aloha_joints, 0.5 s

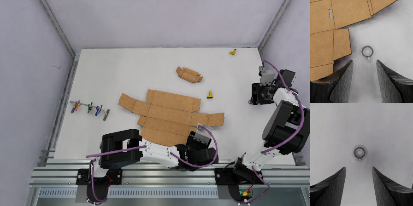R joints -28 96 60 -22 -19 -28, 354 -445 58, 58 6 -81, 9 -100 0, 42. L joints -86 116 69 -3 -50 -42, 146 -141 44, 79 -36 -49, -42 -91 -1, 38. Camera -167 21 946, 50 4 -87, 0 -100 -4
[-1.505, 2.027, 1.202, -0.053, -0.879, -0.726, 0.44, -0.480, 1.679, 1.044, -0.392, -0.335, -0.482, 0.50]

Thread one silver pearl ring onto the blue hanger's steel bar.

[-1.467, 2.119, 1.259, 0.006, -0.852, -0.685, 0.46, -0.480, 1.679, 1.044, -0.392, -0.335, -0.482, 0.49]
